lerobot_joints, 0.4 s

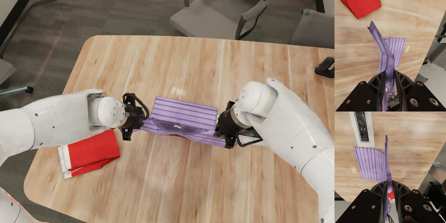R joints 51 -56 -59 -92 -113 -16 -62, 433 -136 302, 0 30 -96, -100 -5 -2, 12. L joints -67 -70 76 -117 90 -7 17, 441 108 280, 41 -30 -86, 91 11 40, 15. Camera 90 -53 1054, 45 10 -89, 21 -98 0
{"right_j1.pos": 50.9, "right_j2.pos": -56.5, "right_j3.pos": -58.7, "right_j4.pos": -91.9, "right_j5.pos": -112.5, "right_j6.pos": -15.8, "right_j7.pos": -62.2, "right_grip.pos": 14, "left_j1.pos": -66.8, "left_j2.pos": -69.6, "left_j3.pos": 76.1, "left_j4.pos": -116.9, "left_j5.pos": 90.4, "left_j6.pos": -6.5, "left_j7.pos": 17.5, "left_grip.pos": 18}

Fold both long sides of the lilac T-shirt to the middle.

{"right_j1.pos": 52.4, "right_j2.pos": -54.2, "right_j3.pos": -59.9, "right_j4.pos": -98.2, "right_j5.pos": -113.5, "right_j6.pos": -17.0, "right_j7.pos": -58.0, "right_grip.pos": 0, "left_j1.pos": -67.0, "left_j2.pos": -68.8, "left_j3.pos": 77.0, "left_j4.pos": -121.7, "left_j5.pos": 90.9, "left_j6.pos": -5.9, "left_j7.pos": 13.0, "left_grip.pos": 0}
